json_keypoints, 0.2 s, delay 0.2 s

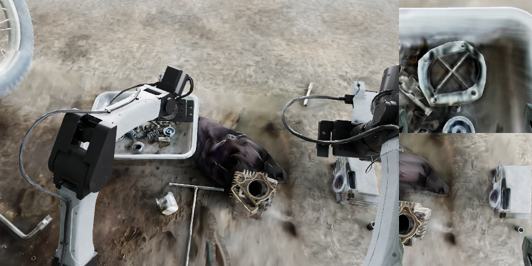R 272 -299 304, 44 0 -90, -1 -100 -1, 98. L 503 115 79, 55 6 -83, 9 -100 -1, 98. Camera -100 -39 830, 58 6 -81, 11 -99 0
{"right": {"points": [219.0, -299.1, 412.0, 272.8, -239.7, 304.9, 271.5, -357.9, 303.9]}, "left": {"points": [436.8, 108.4, 179.5, 508.0, 56.7, 78.9, 497.3, 173.9, 79.9]}}

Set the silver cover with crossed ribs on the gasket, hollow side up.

{"right": {"points": [219.0, -299.1, 412.1, 273.0, -239.7, 305.1, 271.6, -357.8, 304.0]}, "left": {"points": [454.6, 116.7, 171.9, 531.6, 69.3, 73.4, 514.2, 186.2, 74.4]}}
